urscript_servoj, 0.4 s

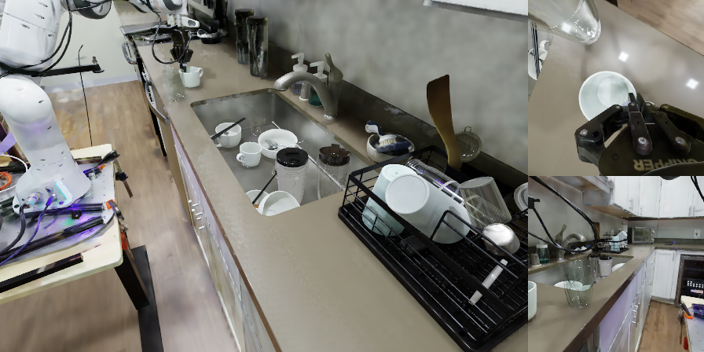R joints 23 32 22 -80 -17 98 19, 515 399 68, -11 -20 -97, -50 86 -12, 7. Camera 298 -952 499, 33 71 -62, 91 -42 0
servoj([0.4099, 0.5646, 0.3798, -1.3971, -0.2905, 1.7072, 0.3354])
rq_move(235)

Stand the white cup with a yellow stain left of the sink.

servoj([0.4250, 0.5793, 0.3736, -1.3862, -0.3260, 1.7211, 0.3481])
rq_move(254)
